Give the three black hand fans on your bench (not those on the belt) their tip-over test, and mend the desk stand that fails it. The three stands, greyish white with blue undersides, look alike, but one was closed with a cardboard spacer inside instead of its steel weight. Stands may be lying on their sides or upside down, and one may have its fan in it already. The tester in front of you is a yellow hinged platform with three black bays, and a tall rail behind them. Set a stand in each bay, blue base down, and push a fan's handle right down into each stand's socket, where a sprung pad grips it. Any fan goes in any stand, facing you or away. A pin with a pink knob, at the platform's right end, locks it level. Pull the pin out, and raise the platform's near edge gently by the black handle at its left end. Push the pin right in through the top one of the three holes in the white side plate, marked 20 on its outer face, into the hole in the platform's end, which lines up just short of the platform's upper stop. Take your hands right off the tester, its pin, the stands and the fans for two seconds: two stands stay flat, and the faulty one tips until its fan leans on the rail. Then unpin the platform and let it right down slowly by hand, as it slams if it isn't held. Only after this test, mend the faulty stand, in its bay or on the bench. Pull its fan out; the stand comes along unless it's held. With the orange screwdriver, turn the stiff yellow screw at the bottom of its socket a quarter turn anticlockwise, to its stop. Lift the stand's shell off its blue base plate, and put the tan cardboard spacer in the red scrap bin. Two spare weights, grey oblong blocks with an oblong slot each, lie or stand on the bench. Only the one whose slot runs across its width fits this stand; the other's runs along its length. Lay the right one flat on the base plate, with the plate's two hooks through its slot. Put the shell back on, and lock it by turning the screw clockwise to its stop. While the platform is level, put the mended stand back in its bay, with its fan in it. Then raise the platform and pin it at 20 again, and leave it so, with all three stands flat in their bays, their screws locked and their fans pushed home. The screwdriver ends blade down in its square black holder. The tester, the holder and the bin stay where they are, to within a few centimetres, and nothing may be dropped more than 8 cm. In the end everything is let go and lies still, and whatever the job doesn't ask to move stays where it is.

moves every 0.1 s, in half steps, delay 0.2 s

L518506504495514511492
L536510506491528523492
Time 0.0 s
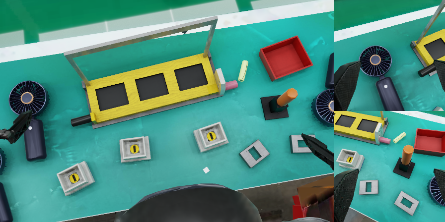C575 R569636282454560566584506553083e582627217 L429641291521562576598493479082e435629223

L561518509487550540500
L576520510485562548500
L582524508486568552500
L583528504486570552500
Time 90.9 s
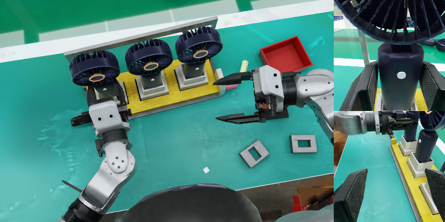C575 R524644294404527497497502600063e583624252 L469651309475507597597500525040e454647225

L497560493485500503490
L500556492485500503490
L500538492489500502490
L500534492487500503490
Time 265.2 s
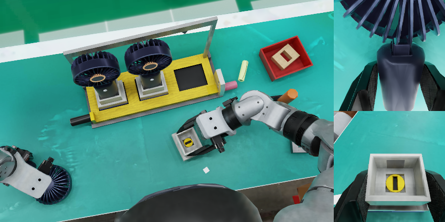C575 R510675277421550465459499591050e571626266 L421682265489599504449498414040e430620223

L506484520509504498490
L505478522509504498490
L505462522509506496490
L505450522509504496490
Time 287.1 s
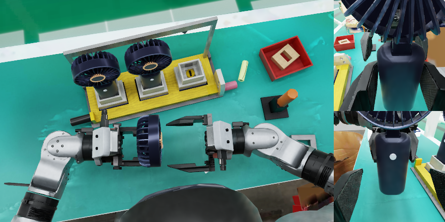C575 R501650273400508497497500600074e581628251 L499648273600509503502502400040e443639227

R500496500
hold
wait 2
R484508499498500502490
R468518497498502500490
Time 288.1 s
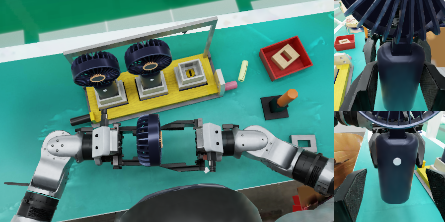C575 R496652273400507497497500600065e578632252 L499648273600509503503502400040e443639227

R488514499
R494508501
R498504500
hold
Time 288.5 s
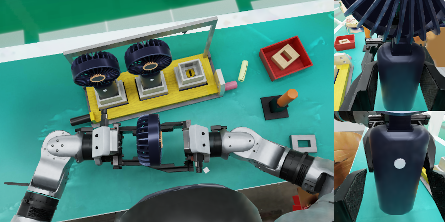C575 R492654273400508497497501600065e575635253 L499648273600509503503502400040e443639227

hold
hold
hold
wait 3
R498500500500500500460
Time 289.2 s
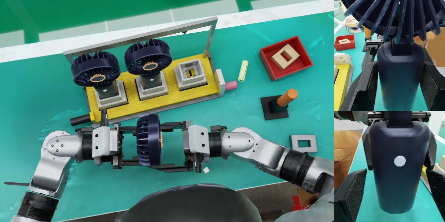C575 R492655273400509497497500600065e574635253 L499648273600509503503502400040e443639227

R500500500500500500460
R500500500500500500460
R500500500500500500460
R500500500500500500460
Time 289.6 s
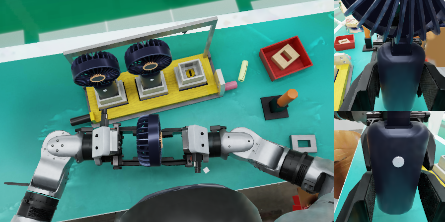C575 R492655273400509497497500600040e574635253 L499648273600509503502502400040e443639227

R500500500500500500460
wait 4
L500500500500500500526
L500500500500500500526
L500500500500500500523
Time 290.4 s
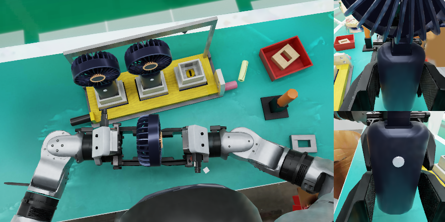C575 R492655273400509497497500600040e574635253 L499648273600509503503502400041e443639227

L500500498500500502505
hold
L501500496
L501502496
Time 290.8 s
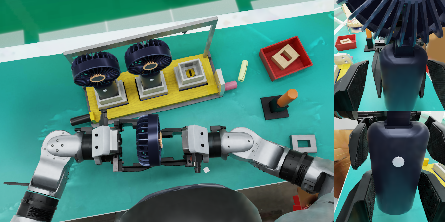C575 R492655273401510497497501600040e574635253 L499648274599509504504502400065e442639227

L480498496
L460494495
L446490496
L443488498498502498500
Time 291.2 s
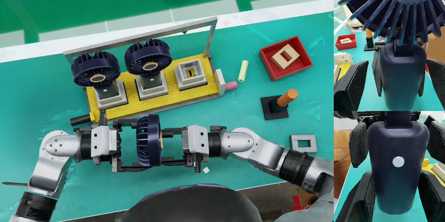C575 R492655273400509497497500600040e574635253 L497648273599510504503502400065e442638227

L419500507490480510500
L394512518478456524500
L395518522476450527500e457434454
L417512525483458523500e472446471
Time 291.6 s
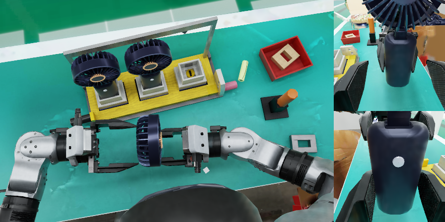C575 R492655273400509497497500600040e574635253 L485647274599514509510498400065e438634224

L451506516491476512500
L476504509495488505500
L491500504
L491502502
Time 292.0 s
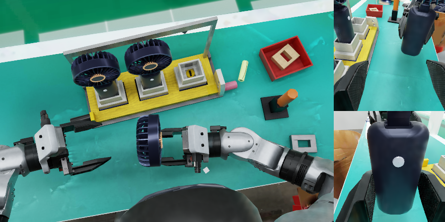C575 R492655273400509497497500600040e574635253 L473650276592528527531491405065e433626219

L494502501
L494502501
L494502501
L494502501
R500492500502500502490 L494502501
R498484500 L494502501
R498470500 L494502501
R502464502 L496500501
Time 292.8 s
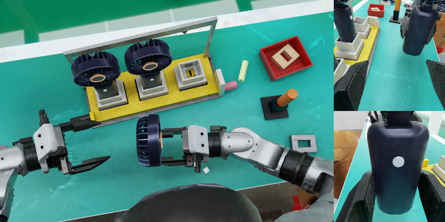C575 R491655272400509497497500600040e575634253 L472650277592529528532491406065e433625219

R501458504 L496500501
R499456504 L496500501
R509468523498522508490
R522482542497544512490
